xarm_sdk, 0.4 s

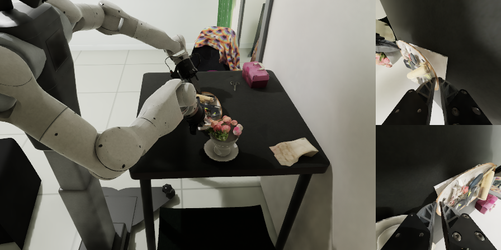R 484 122 50, 39 41 -83, 15 86 49, 8. L 489 359 53, 44 -60 -67, 0 75 -67, 6. Camera 372 -695 721, 4 77 -63, 100 -5 1
right.set_servo_cartesian([484.2, 121.9, 49.9, 149.4, 15.6, 160.8])
right.set_gripper_position(86)
left.set_servo_cartesian([488.5, 358.6, 52.9, -135.1, 19.2, -161.6])
left.set_gripper_position(65)

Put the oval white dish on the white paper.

right.set_servo_cartesian([491.8, 127.3, 33.5, 149.5, 15.7, 161.4])
right.set_gripper_position(0)
left.set_servo_cartesian([492.7, 364.8, 35.7, -135.3, 18.7, -161.1])
left.set_gripper_position(0)
